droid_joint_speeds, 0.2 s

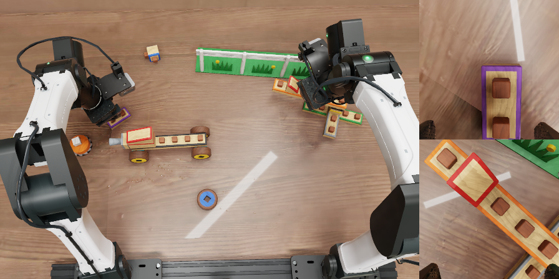R joints 5 98 85 -58 -3 -20, 396 -213 167, 35 4 -93, 40 -91 11, 58. L joints 9 114 84 -52 12 66, 408 285 68, 19 -20 -96, -84 -55 -6, 57. Camera 20 38 903, 33 -1 -94, -2 -100 0

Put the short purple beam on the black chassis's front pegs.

[0.00, 0.00, 0.00, 0.00, 0.00, 0.00, 0.39, -0.03, 0.09, -0.09, 0.17, -0.01, -0.05, 0.38]
